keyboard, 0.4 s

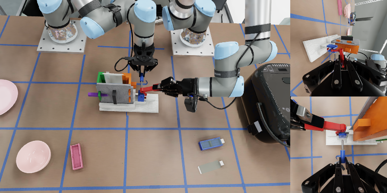R 32 721 506, 0 99 -17, -100 0 2, 16. L 90 672 403, -90 39 19, -40 -92 1, 13. Camera 823, 6 88 47, 100 -7 0

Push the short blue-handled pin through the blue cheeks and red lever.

R> x15 L> a1 f6 s2 x13
